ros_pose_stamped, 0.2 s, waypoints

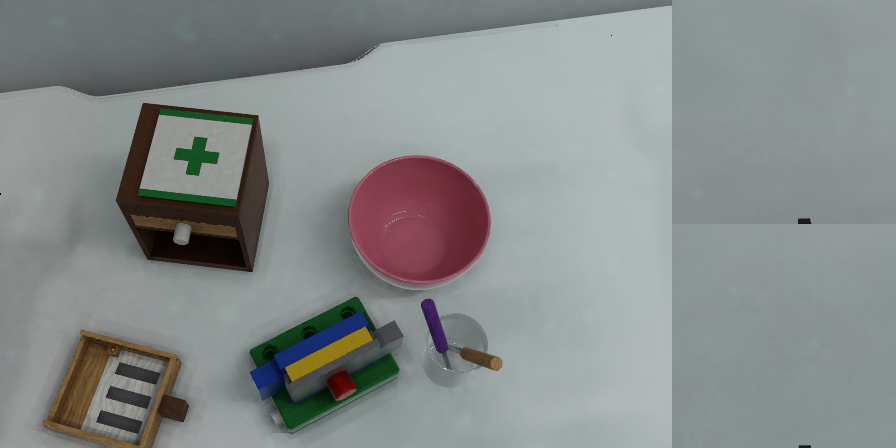R 463 -400 300, 95 -17 27, -12 -98 -18, 62. L 471 260 227, 95 -30 3, -30 -95 9, 61. Camera 96 1 806, 42 -8 -90, -18 -98 0
right_pose: {position: {x: 0.4627, y: -0.4001, z: 0.3003}, orientation: {x: -0.593, y: 0.108, z: -0.798, w: 0.006}}
right_gripper: {position: 0.0620}
left_pose: {position: {x: 0.4706, y: 0.2599, z: 0.2268}, orientation: {x: 0.693, y: -0.075, z: 0.703, w: 0.140}}
left_gripper: {position: 0.0610}

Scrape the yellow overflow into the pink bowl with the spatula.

right_pose: {position: {x: 0.4210, y: -0.3827, z: 0.2838}, orientation: {x: -0.708, y: 0.079, z: -0.701, w: -0.032}}
right_gripper: {position: 0.0549}
left_pose: {position: {x: 0.4347, y: 0.2309, z: 0.2020}, orientation: {x: 0.736, y: -0.162, z: 0.642, w: 0.140}}
left_gripper: {position: 0.0526}
